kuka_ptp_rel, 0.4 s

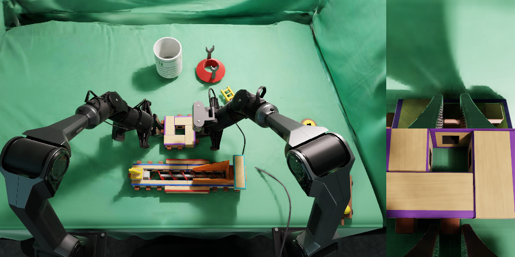R joints 23 117 -71 43 44 -100, 336 -41 19, 1 50 -87, 100 -1 1, 17. L joints -19 114 -66 -39 46 -78, 336 88 20, -1 -50 -87, 100 0 -1, 13. Camera 0 0 851, 38 -2 -92, -2 -100 1

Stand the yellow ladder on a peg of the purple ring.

R: PTP_REL {A1 -0.68, A2 0.05, A3 0.16, A4 -0.38, A5 0.13, A6 -0.25}
R: GRIP(29.4)
L: PTP_REL {A1 0.63, A2 0.34, A3 -0.58, A4 -0.27, A5 1.27, A6 0.53}
L: GRIP(0.0)
